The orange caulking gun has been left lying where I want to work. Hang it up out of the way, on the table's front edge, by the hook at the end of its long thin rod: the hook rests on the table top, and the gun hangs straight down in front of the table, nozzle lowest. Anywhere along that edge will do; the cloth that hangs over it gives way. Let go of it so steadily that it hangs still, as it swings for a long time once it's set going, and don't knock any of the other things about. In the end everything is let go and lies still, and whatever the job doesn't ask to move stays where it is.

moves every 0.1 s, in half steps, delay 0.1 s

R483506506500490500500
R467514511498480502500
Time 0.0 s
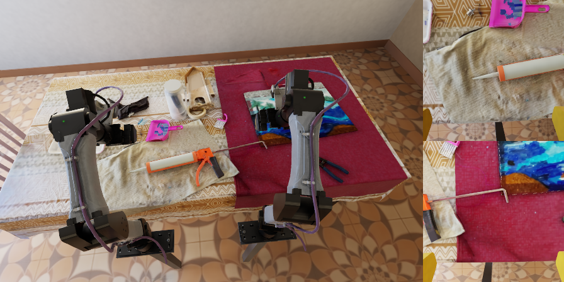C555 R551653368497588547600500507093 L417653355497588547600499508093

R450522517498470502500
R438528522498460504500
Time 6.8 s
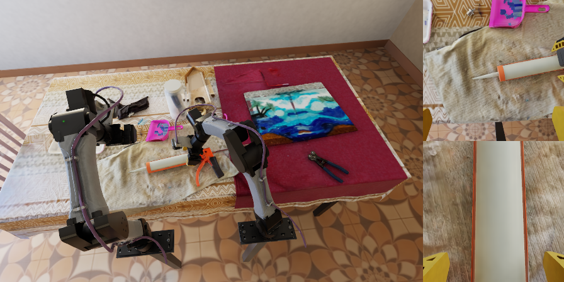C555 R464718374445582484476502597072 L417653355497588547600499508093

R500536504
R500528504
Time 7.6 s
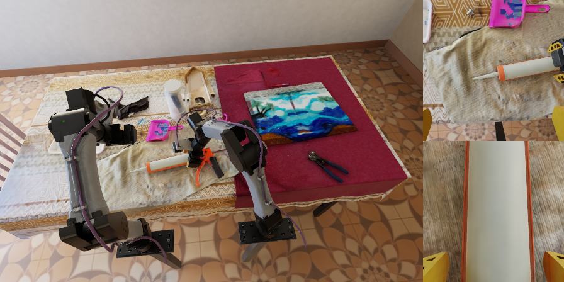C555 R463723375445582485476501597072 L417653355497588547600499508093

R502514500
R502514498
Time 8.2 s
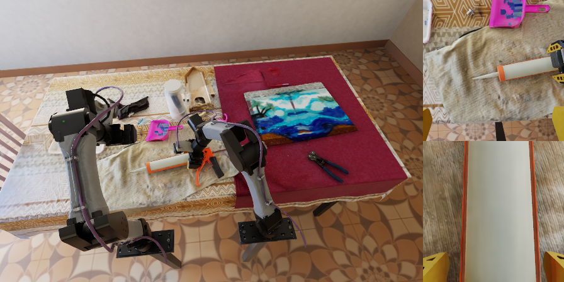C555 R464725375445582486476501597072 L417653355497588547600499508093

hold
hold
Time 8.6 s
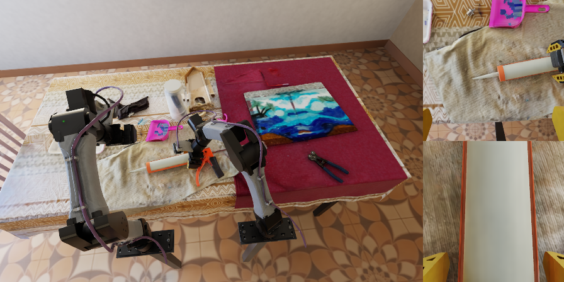C555 R463725375444582486476500597072 L417653355497588547600499508093

R502502500498500498460
R502500500498500498460
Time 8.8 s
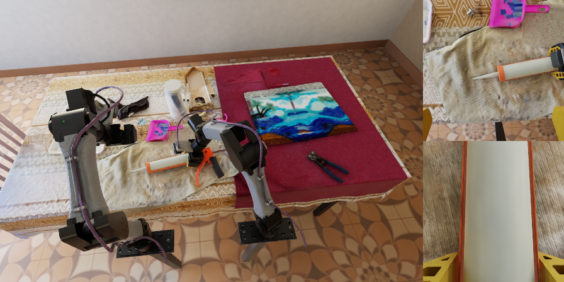C555 R463725375444582486476500597048 L417653355497588547600499508093

R500500500498500498460
R500500500498500498460
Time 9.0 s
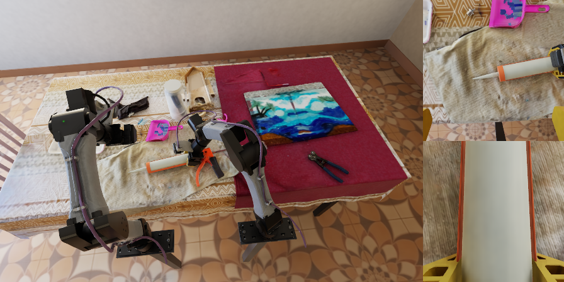C555 R463725375444582486476500597044 L417653355497588547600499508093

R502500500498500498460
R500498500
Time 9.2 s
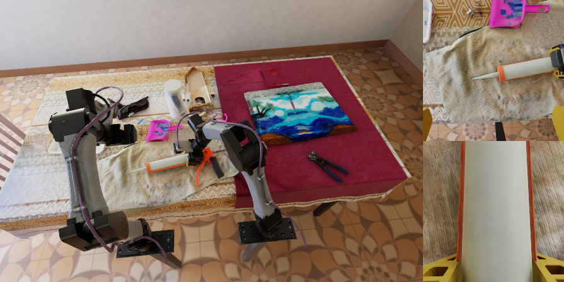C555 R463725375444582486476500597044 L417653355497588547600499508093

R500496500
R500482500
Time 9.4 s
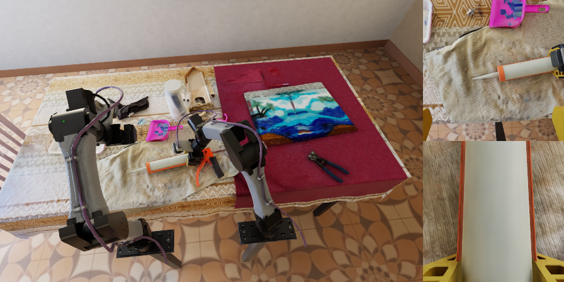C555 R463725375444582486476501597044 L417653355497588547600499508093

R502468500
R502444500
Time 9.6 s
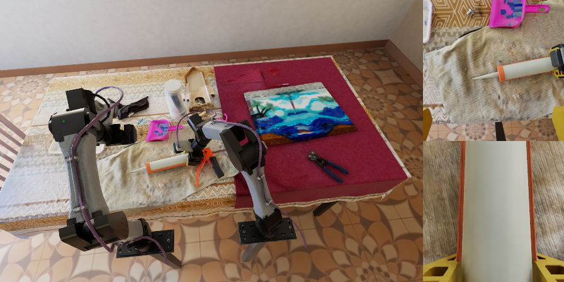C555 R463725375445582485476501597044 L417653355497588547600499508093

R500422500
R498426502
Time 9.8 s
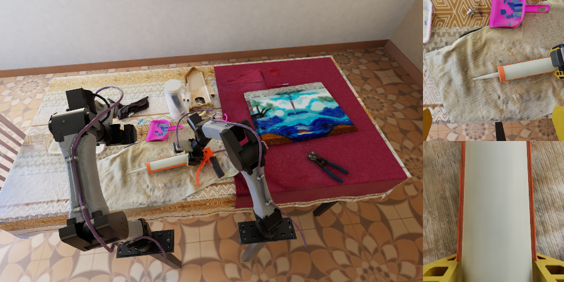C555 R464724374447583484476504597044 L417653355497588547600499508093

R493432505507500507490
R489438505509498511490
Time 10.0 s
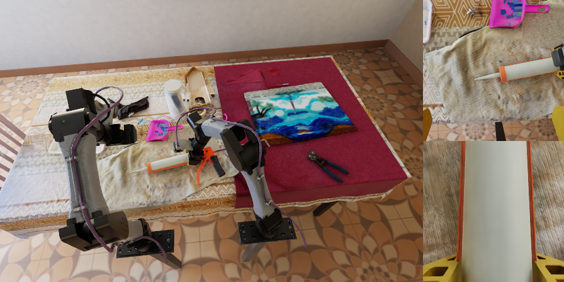C555 R465723374449584483476506597044 L417653355497588547600499508093

R489438507509498511490
R487438507509498511490
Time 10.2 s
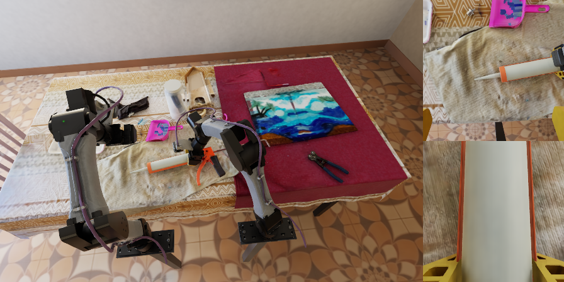C555 R465723374449584482476506597044 L417653355497588547600499508093

R487438507509498511490
R487442509511498513490
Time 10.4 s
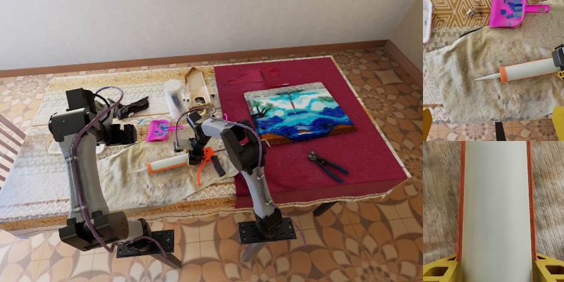C555 R465723374450584482477507597044 L417653355497588547600499508093

R485444511511498513490
R485448511511498513490
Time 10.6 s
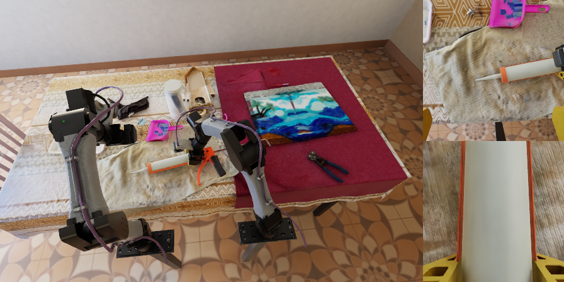C555 R466722374450585482477507597044 L417653355497588547600499508093

R485456511511500513490
R487472509507500511490
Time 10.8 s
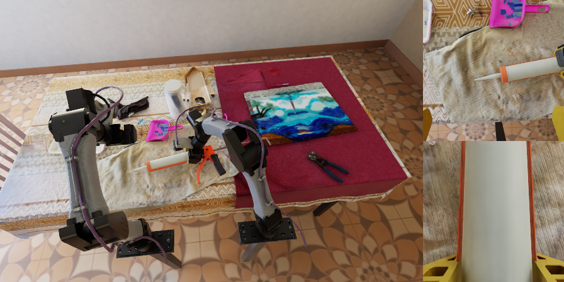C555 R465718374448584484476504597044 L417653355497588547600499508093

R490490503501500506490
R492504501
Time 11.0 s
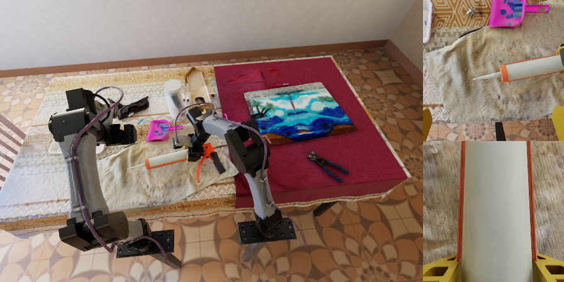C555 R465715375447584486476501597044 L417653355497588547600499508093

R494508501
R494508501
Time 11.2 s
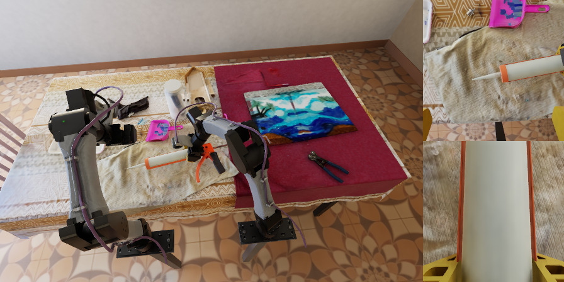C555 R465715375447583486476501597044 L417653355497588547600499508093

R494508501
R496508504
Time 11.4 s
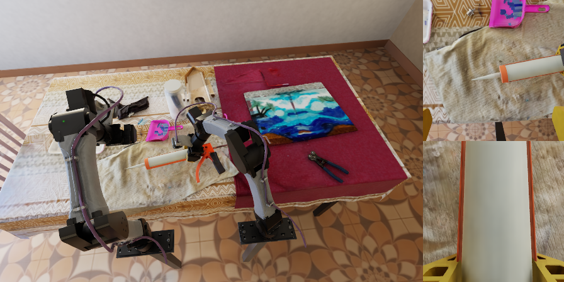C555 R464715374446583485476502597044 L417653355497588547600499508093

R496508504
R498508502
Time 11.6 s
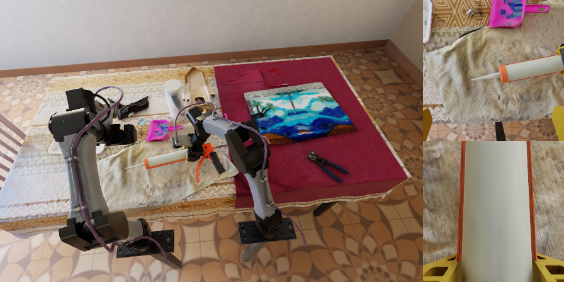C555 R464715375446583485476501597044 L417653355497588547600499508093

R498510502
R500512500
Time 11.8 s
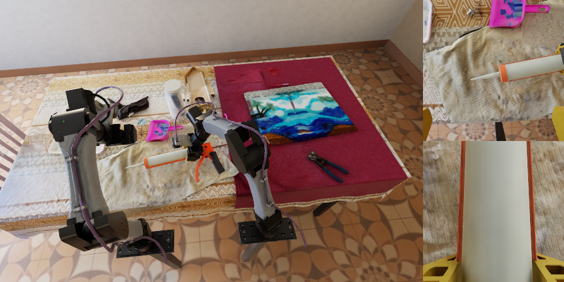C555 R464714375445582486476501597044 L417653355497588547600499508093

R500512498
R500512498
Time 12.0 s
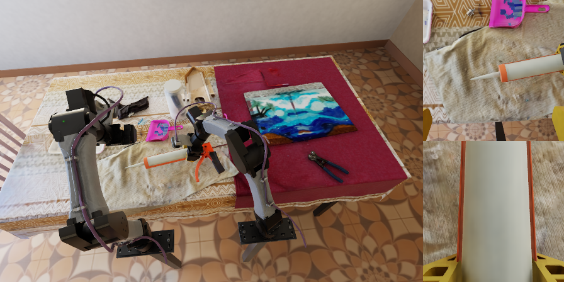C555 R464714375445582486476500597044 L417653355497588547600499508093

R526504503494508499490
R554494507492516499490
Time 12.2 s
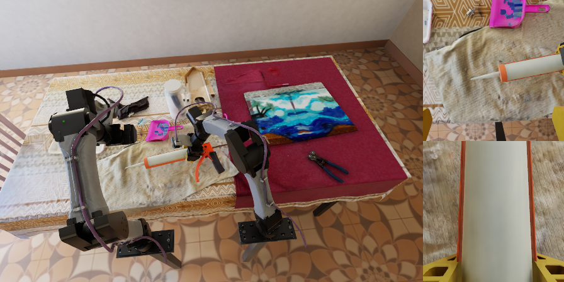C555 R464715375445582486476501597044 L417653355497588547600499508093

R579484510488524499490
R600478506486528497490
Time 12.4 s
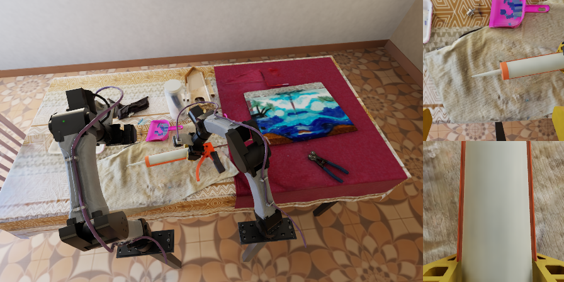C555 R466715377444582486479502598044 L417653355497588547600499508093

R583470496490524497490
R578452488492522501490
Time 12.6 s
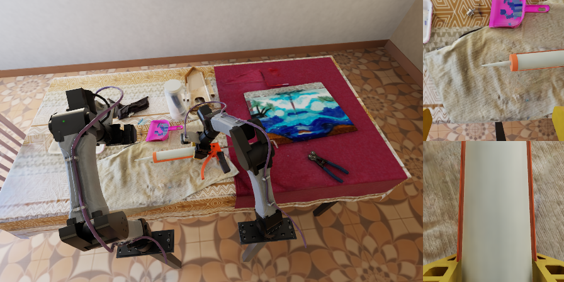C555 R474717380444582488487506599044 L417653355497588547600499508093

R578446480492524503490
R583450474488524503490
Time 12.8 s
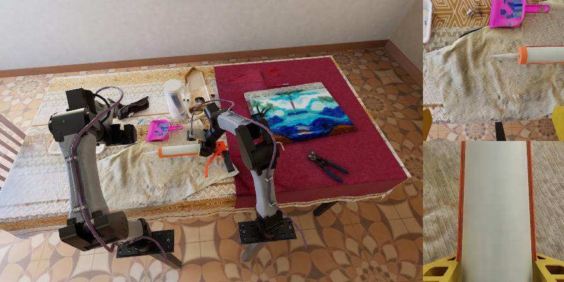C555 R479715382443582491493506600044 L417653355497588547600499508093

R593456473486526501490
R597462475484528500490
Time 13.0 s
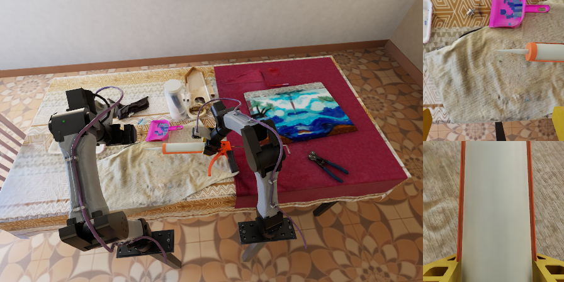C555 R485712382441581494499507600044 L417653355497588547600499508093

R597464472484530500490
R572470463484522500490
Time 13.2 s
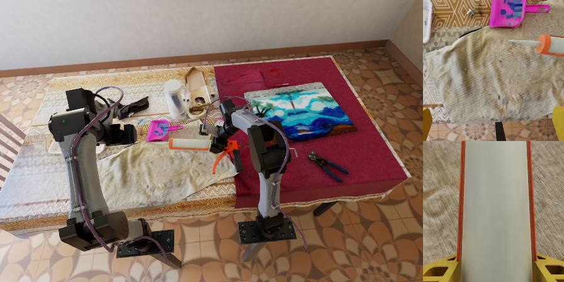C555 R493710384441581498507508599044 L417653355497588547600499508093

R570470461486522503490
R572470459485524505490
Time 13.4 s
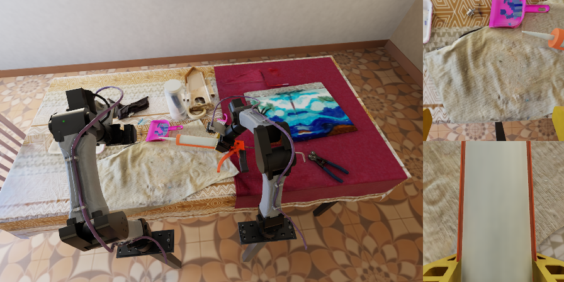C555 R500709384441581501515510598044 L417653355497588547600499508093

R585470456483528504490
R570472461484522502490
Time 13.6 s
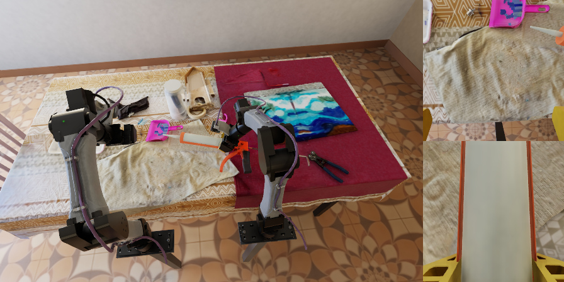C555 R505707384440580503520512597044 L417653355497588547600499508093

R568474461485524505490
R569478455485524505490
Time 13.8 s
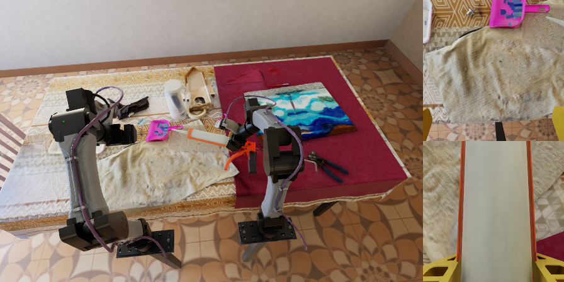C555 R512706385440580507528513595044 L417653355497588547600499508093

R577476449483528506490
R559478452485522505490
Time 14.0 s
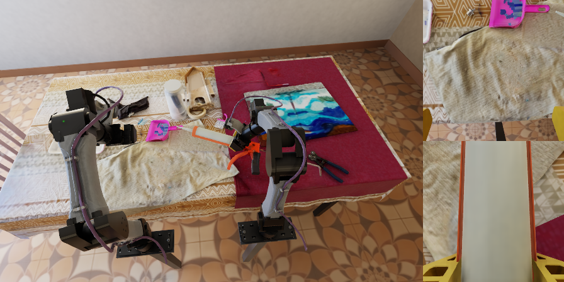C555 R517705384440579509534515593044 L417653355497588547600499508093

R559480454485522507490
R559482450485524509490
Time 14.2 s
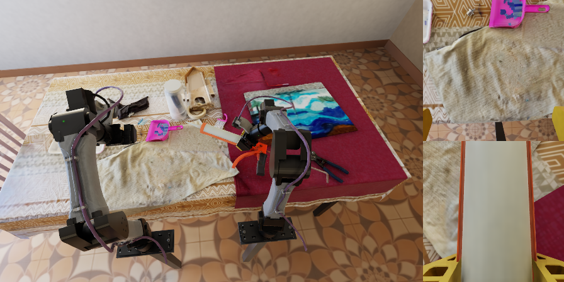C555 R525704384440579514541516590044 L417653355497588547600499508093

R568484442483528510490
R580484442483532510490
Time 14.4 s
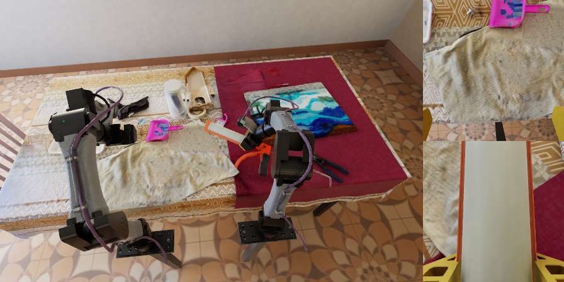C555 R530703384440578516547518587044 L417653355497588547600499508093

R580484442485532511490
R568484442485528511490
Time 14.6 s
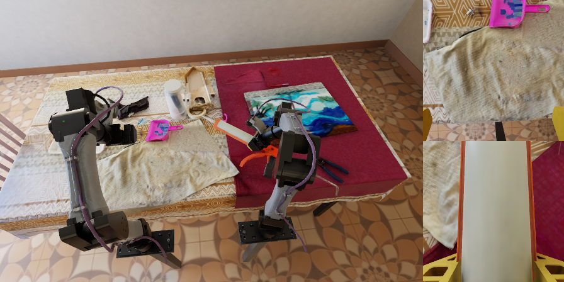C555 R538703383441578522556520581044 L417653355497588547600499508093

R562486438485528513490
R559488436487528513490
